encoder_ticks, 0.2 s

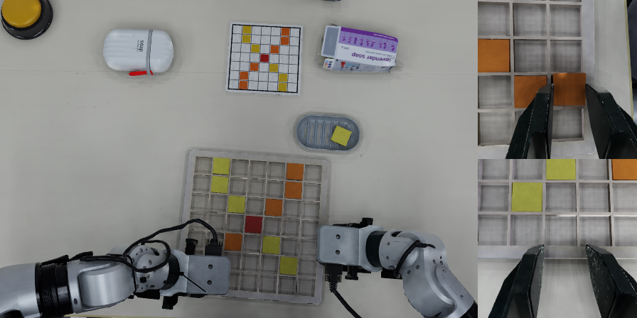R joints 2 -55 17 -36 2 34 59, 160 -109 18, 5 60 -80, 100 -8 0, 34. L joints -46 72 -71 -49 -37 45 -25, 113 64 20, -14 -51 -85, -99 10 10, 24. Camera 141 3 864, 18 2 -98, -1 -100 -2
2066,1421,2241,1633,2073,2436,2722,34,1530,2864,1236,1491,1633,2560,1767,24

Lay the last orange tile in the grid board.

2070,1421,2249,1632,2063,2447,2714,33,1520,2872,1227,1495,1632,2554,1769,14
